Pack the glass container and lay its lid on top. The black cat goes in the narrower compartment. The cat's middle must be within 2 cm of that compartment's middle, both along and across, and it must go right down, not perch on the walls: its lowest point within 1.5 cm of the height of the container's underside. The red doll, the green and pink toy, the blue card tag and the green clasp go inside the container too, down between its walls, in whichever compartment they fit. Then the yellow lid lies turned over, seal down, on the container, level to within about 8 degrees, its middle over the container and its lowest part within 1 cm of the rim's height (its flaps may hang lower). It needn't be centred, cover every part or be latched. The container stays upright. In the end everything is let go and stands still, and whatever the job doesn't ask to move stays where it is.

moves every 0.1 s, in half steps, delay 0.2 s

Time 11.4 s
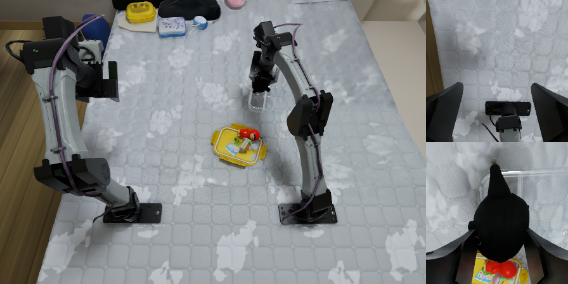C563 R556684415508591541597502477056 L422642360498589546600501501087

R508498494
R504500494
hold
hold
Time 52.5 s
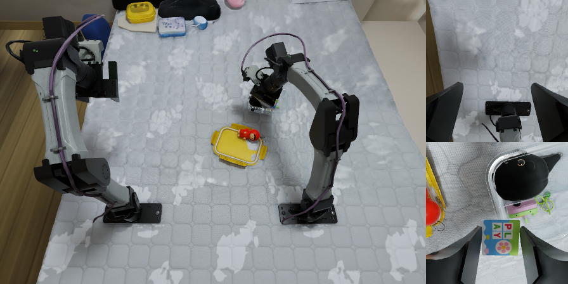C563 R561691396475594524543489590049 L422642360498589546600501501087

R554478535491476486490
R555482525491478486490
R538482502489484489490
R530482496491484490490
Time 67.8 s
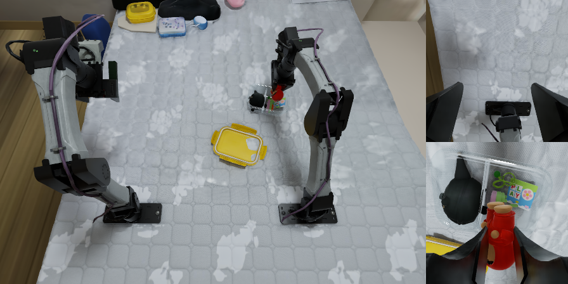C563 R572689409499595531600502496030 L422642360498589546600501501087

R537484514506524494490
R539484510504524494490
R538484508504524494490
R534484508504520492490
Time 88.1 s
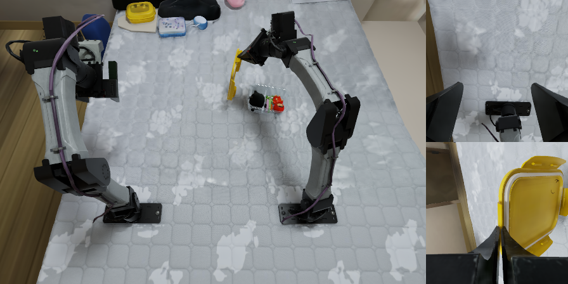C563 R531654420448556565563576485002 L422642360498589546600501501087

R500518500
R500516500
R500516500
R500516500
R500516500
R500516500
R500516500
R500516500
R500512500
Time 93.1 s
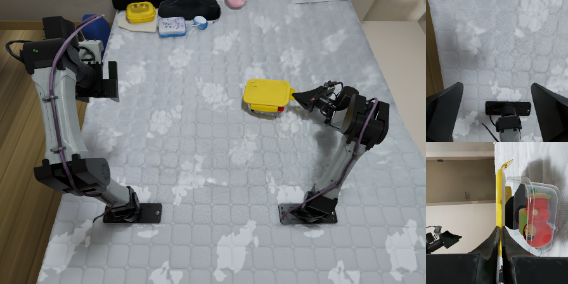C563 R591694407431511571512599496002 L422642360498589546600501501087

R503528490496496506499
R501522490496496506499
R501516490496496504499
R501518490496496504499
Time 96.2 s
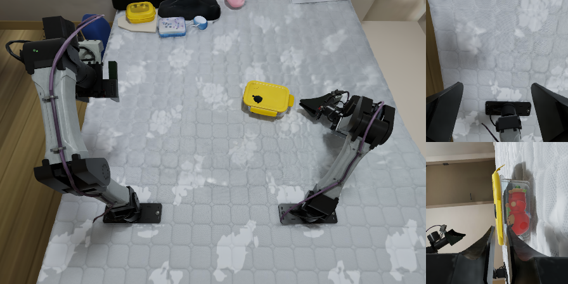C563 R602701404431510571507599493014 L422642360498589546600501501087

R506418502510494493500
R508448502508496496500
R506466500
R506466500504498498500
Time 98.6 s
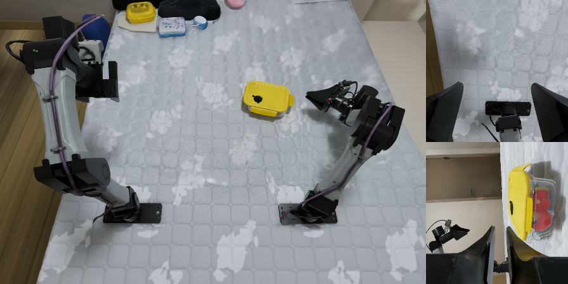C563 R603688404429509569509600496014 L422642360498589546600501501087

R500504500
R500504500
R500504500
R500504500
done
